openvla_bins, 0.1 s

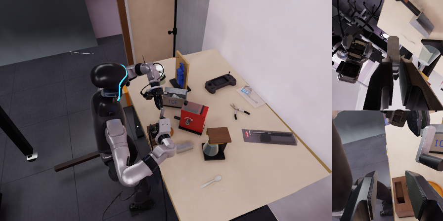R -53 69 950, -39 -53 76, 91 -9 41, 36. L -30 -14 1017, 21 97 -13, 68 -5 73, 10. Camera 965, 0 -64 -77

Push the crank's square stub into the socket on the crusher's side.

128 128 128 128 128 128 112 116 138 124 144 148 139 0
